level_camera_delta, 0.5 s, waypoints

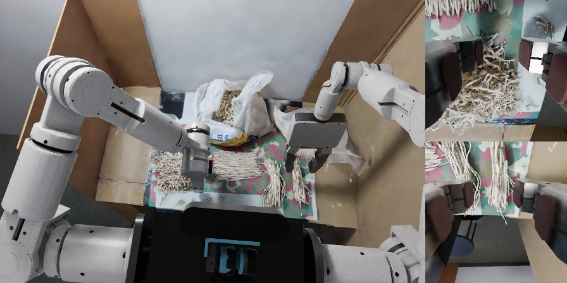R 333 1134 361, 3 97 -23, 100 -4 -6, 69. L -26 1222 342, 0 100 0, -8 0 -100, 62. Camera 1266, 2 93 38, 100 -2 0

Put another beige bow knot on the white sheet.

R500500500500500500500 L500500500500500500496
